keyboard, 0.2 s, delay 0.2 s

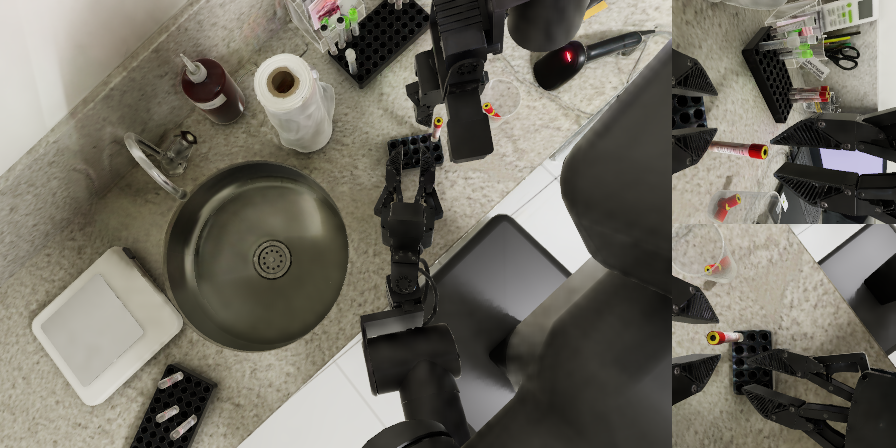R 66 738 280, -1 100 0, -99 -1 -13, 28. L 23 808 239, 7 34 94, 100 -1 -8, 29. Camera 873, -13 98 15, 99 13 0

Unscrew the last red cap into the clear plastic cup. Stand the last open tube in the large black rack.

L> a1
